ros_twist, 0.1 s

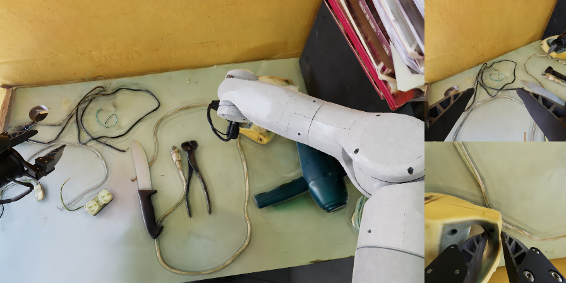R 545 -60 37, 34 -5 -94, 15 99 0, 25. L 360 409 150, 78 -30 -55, -37 -93 -3, 82. Camera 112 -20 799, 40 4 -91, 9 -100 0

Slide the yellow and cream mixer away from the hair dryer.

right_twist: {linear: {x: -0.053, y: -0.030, z: 0.000}, angular: {x: 0.02, y: -0.01, z: 0.29}}
right_gripper: {position: 0.000}
left_twist: {linear: {x: 0.000, y: 0.000, z: 0.000}, angular: {x: 0.00, y: 0.00, z: 0.00}}
left_gripper: {position: 0.082}
